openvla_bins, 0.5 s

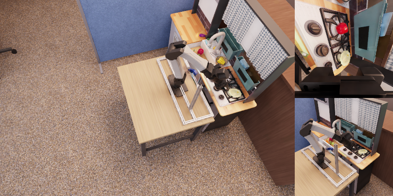R 551 -63 1383, 70 22 68, 70 -39 -60, 22. Camera 1454, 0 -46 -89

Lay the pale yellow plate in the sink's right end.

135 134 135 126 128 126 74
